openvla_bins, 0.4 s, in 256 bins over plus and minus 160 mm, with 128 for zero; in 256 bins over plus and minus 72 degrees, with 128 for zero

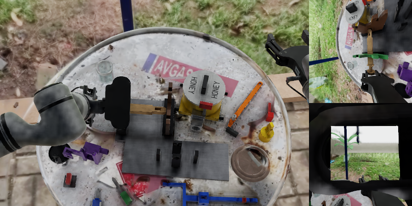R 273 -130 765, -12 -70 70, 99 -12 5, 66. L -150 7 911, -1 -2 100, -11 99 1, 36. Camera 846, 0 -51 -86

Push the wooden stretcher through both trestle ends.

128 128 128 128 128 128 255 125 127 129 129 126 129 0
